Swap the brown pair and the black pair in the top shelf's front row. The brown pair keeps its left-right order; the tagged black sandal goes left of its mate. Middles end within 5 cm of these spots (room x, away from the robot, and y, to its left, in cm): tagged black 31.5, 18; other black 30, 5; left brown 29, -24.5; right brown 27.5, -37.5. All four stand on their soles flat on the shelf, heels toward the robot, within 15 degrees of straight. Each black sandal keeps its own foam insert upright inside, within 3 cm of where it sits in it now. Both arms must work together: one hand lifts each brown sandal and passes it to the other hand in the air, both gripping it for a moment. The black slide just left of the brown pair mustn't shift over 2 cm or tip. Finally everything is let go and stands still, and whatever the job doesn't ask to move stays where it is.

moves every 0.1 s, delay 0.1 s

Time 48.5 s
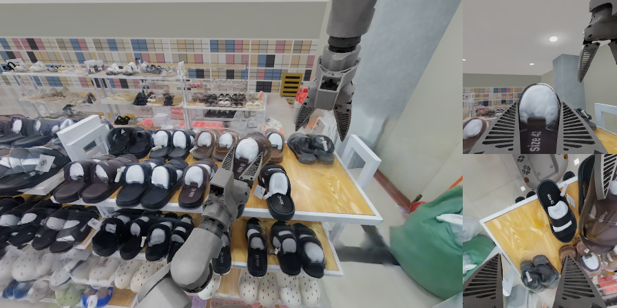C533 R566560378513596526413499549118e600461287 L516573373535480591593500464077e420593238 E500533

L520498502
L520498502
L529500501501501500490
L535501501501502499490
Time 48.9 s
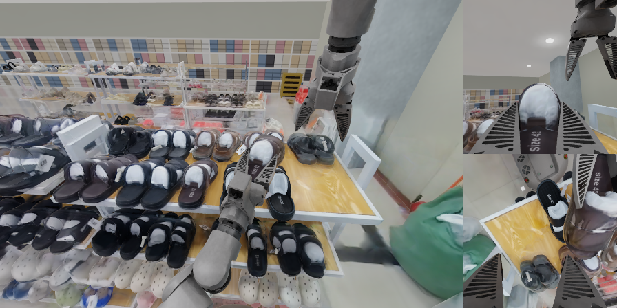C533 R566560378513596526413499549118e600461287 L527574373537478590593500462077e427596242 E500533

L521499502
L522498502502501499490
L530499501502502500490
L536500501
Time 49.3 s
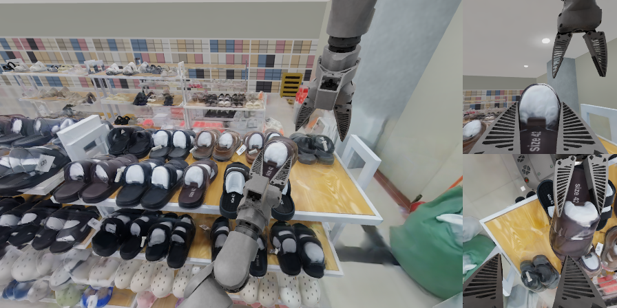C533 R566560378513596526413499549118e600461287 L539576373539477589592500460077e435598246 E500533

L521497501e518503505
L522497501501501499490
L527498501501502499490
L529498501
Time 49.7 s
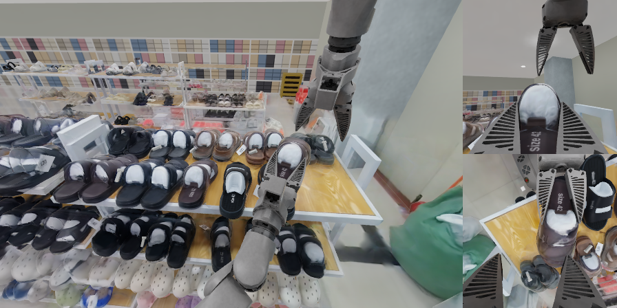C533 R566560378513596526413499549118e600461287 L548576373540477589591500459077e442599249 E500533

L522496501501501499490
L513496501
L510497501
L512497500501501500490
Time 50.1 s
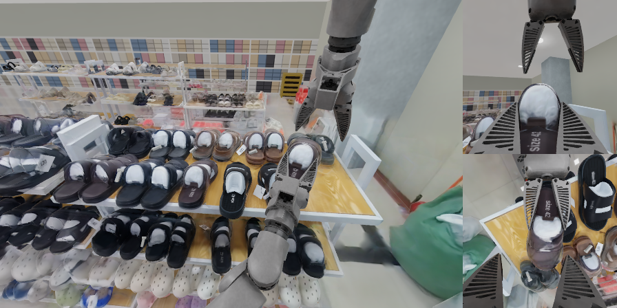C533 R566560378513596526413499549118e600461287 L558577373542476588590500457077e448599253 E500533

L512497499
L510496500
L509497500
L506497500
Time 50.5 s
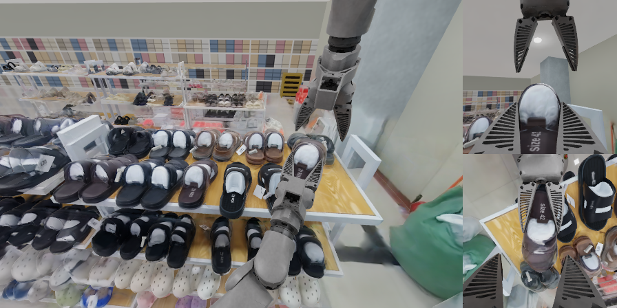C533 R566560378513596526413499549118e600461287 L561577373543476587590500456077e450599255 E500533

L506497499
L506496499
L506496500
L505497500501501499490
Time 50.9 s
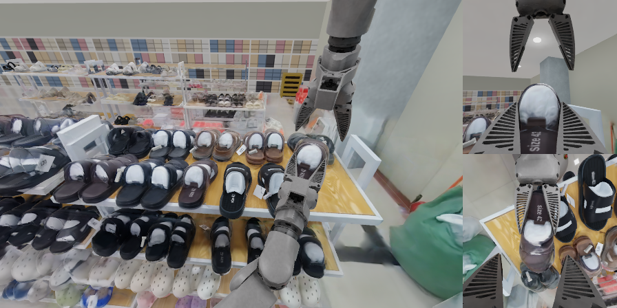C533 R566560378513596526413499549118e600461287 L564578373543476587590500456077e452599256 E500533

L503497500
L502497500
L501497500
L501497499
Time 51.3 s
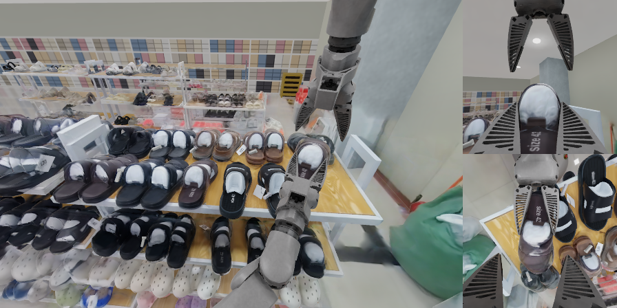C533 R566560378513596526413499549118e600461287 L565577373543475587589500455077e453599257 E500533

L501497499
L501498499
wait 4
R500505501
R501511502500501501500
R502510501
R503511501
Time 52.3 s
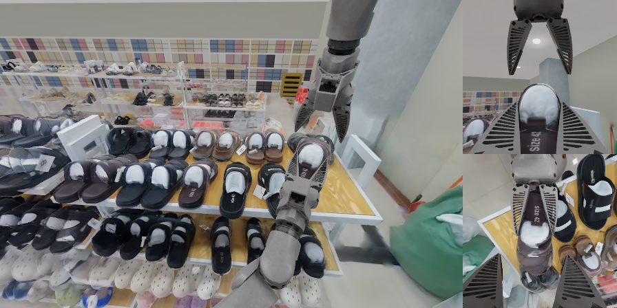C533 R566562379512596526413498550118e600462287 L565577373543475587589500455077e453599257 E500533

R502514503
R502511501
R502511501
R502513503
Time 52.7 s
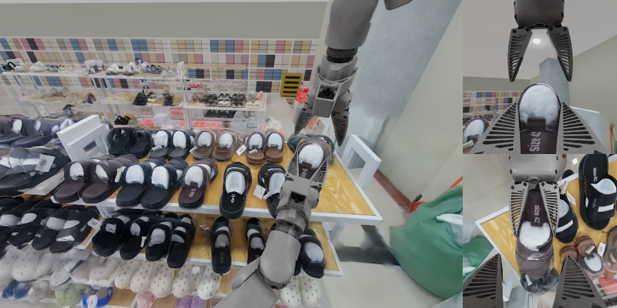C533 R567565380512596526414497550118e600463289 L565577373543475587589500455077e453599257 E500533

R502511501499500500500
R502511501
R502512502
R503511502e504510507
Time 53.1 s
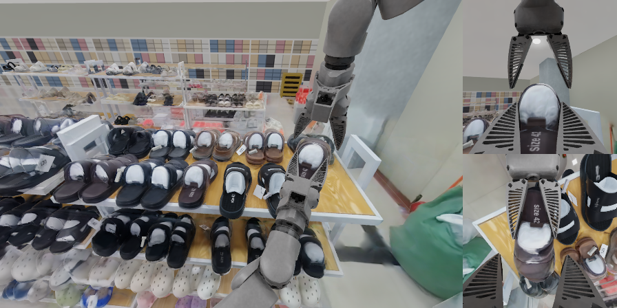C533 R567569381512596525414497550118e601464290 L565577373543475587589500455077e453599257 E500533

R503510502e505510506
R501510501
R500509501
R499508501
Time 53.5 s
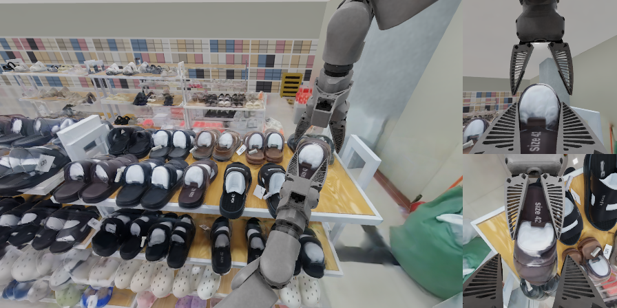C533 R568573382512596525414498551118e602467292 L565577373543475587589500455077e453599257 E500533

R500508501
R501507501
R501507501
R501507501e503508505
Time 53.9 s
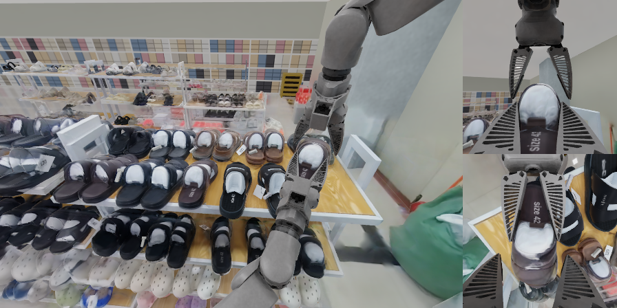C533 R568575383512596525414497551118e602468293 L565577373543475587589500455077e453599257 E500533

R501506501e504508505
R500506500
R500504500
R500504500
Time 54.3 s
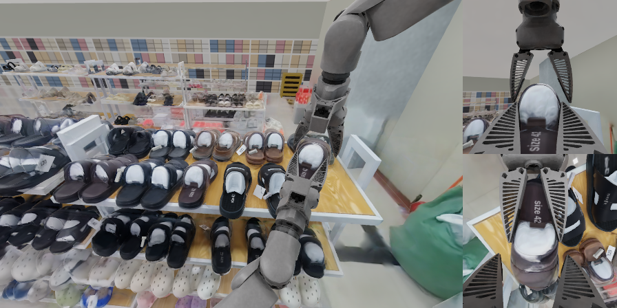C533 R569577383512596525414498551118e603470294 L565577373543475587589500455077e453599257 E500533

R500504500
R500505500
R500505501
R500505501
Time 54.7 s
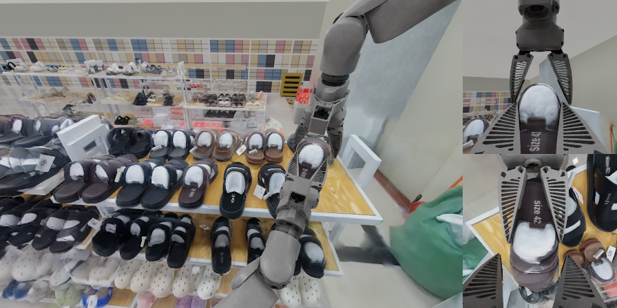C533 R569578383512596525414498551118e603470294 L565577373543475587589500455077e453599257 E500533

R501505501
R501505501
R501505501
R502504501e503507504
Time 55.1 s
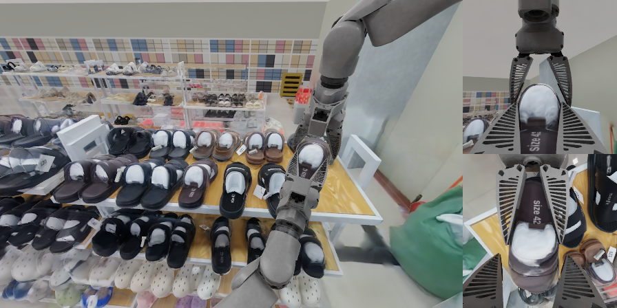C533 R569579384512596525414498550118e603471295 L565577373543475587589500455077e453599257 E500533

R501503500499500500460e503506503
R500502499499500500460
R499501499499500500460
R499501499499499500460
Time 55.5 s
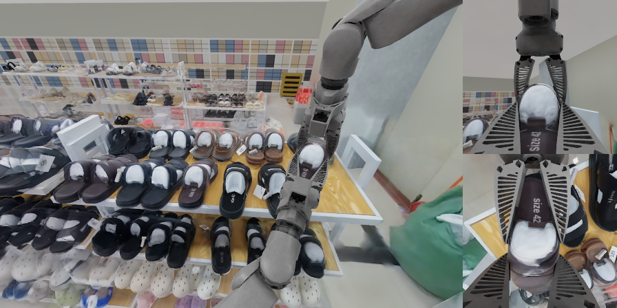C533 R570580384512596525414498551088e604472295 L565577373544475586589500455076e453599257 E500533

R499501498500499500460
R499501498500500500460
R499501498
R499501498
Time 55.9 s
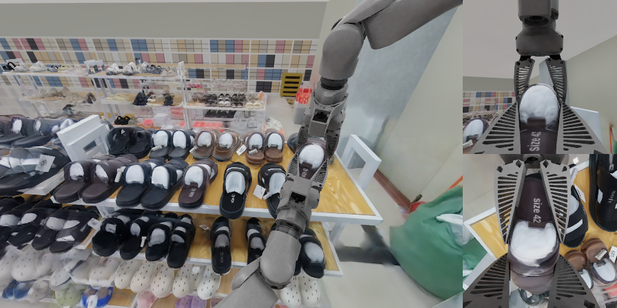C533 R570580384512596525414498551088e604472296 L565577373544475586589500455076e453599257 E500533

R499501499
R499501499
R499500499
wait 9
L500499500500500501530
L500500500500500501530
L500500500500500500525
